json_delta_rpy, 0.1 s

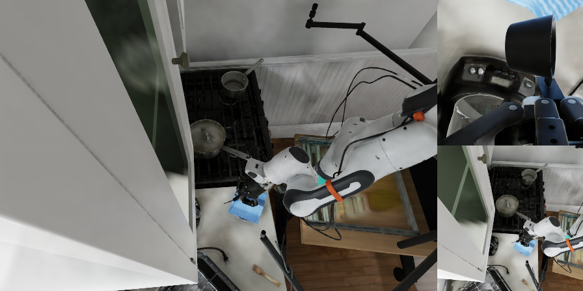R 425 220 163, 51 18 -84, -47 88 -10, 2. Camera 464 556 1129, 5 -51 -86, -99 -10 0

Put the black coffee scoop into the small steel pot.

{"arm": {"position": {"x": 6.5, "y": -26.2, "z": 6.5}, "rotation": {"roll": 1.1, "pitch": 1.1, "yaw": -0.9}, "grip": 0.00}}
